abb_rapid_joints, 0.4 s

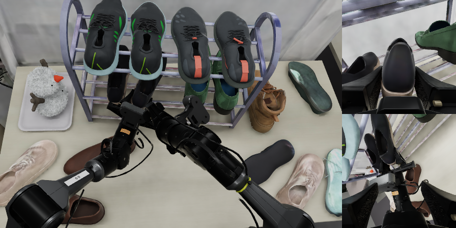R joints 45 86 -94 -11 64 94, 303 -35 352, 55 32 -77, -54 -56 -62, 83. L joints -42 109 -61 -37 -40 43, 441 10 246, 94 -33 -12, -35 -90 -26, 55. Camera -3 6 1046, 43 -10 -90, -5 -99 9
T_ROB_R: MoveAbsJ [44.8,85.9,-94.0,-11.2,64.4,93.7], vmax, fine, tool0;
T_ROB_R: g_MoveTo 82.6;
T_ROB_L: MoveAbsJ [-41.8,108.8,-60.6,-36.8,-39.5,42.8], vmax, fine, tool0;
T_ROB_L: g_MoveTo 54.7;

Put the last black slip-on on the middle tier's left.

T_ROB_R: g_MoveTo 83.6;
T_ROB_L: MoveAbsJ [-45.4,114.6,-68.9,-52.9,-45.9,45.1], vmax, fine, tool0;
T_ROB_L: g_MoveTo 13.5;
